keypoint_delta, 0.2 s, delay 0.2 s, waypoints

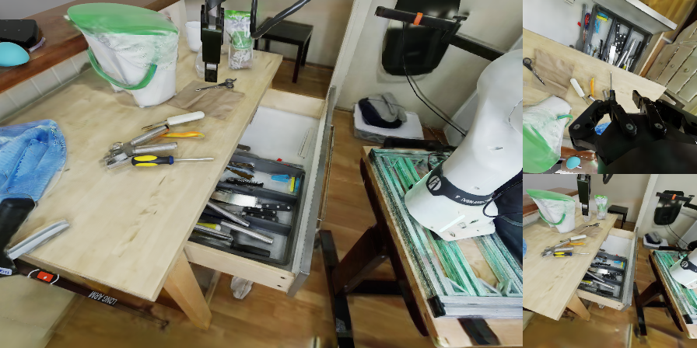R -77 210 424, -11 99 -4, 12 -3 -99, 42. Camera 463, 5 76 65, 100 -7 0

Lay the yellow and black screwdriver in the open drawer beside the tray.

R374581499499502501501500492
